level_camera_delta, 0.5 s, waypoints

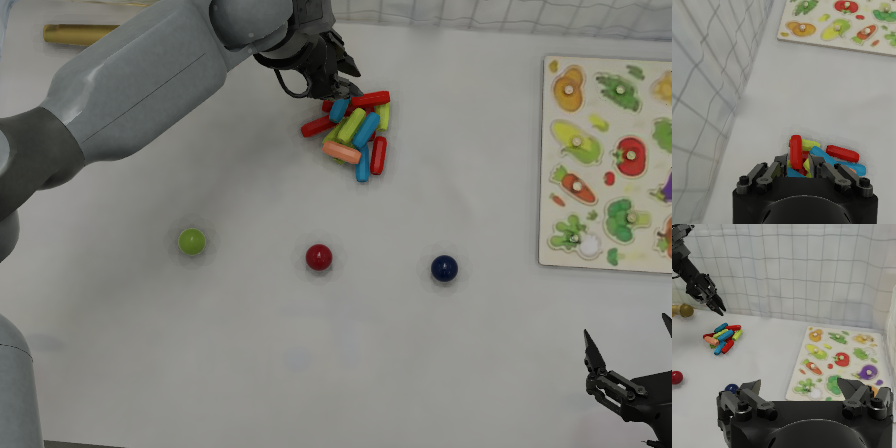R 317 1113 151, -18 57 80, 98 2 20, 89. L 26 1236 481, 45 89 6, 12 0 -99, 27. Camera 1331, 0 97 23, 100 0 0

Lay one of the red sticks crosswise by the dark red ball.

L520540505500499500499
